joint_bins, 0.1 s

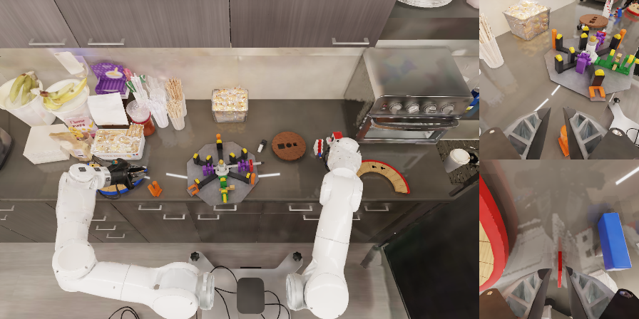R joints -158 76 76 -56 17 -25 7, 620 -447 34, 43 -28 -86, 53 85 -1, 15. L joints 118 15 -102 -71 -73 4 -65, 470 423 176, 50 -61 -62, -78 -62 -2, 14. Camera -111 26 1234, 51 1 -86, 1 -100 -1

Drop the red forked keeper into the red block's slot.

126 128 128 131 128 127 128 49 128 128 128 128 128 128 128 48
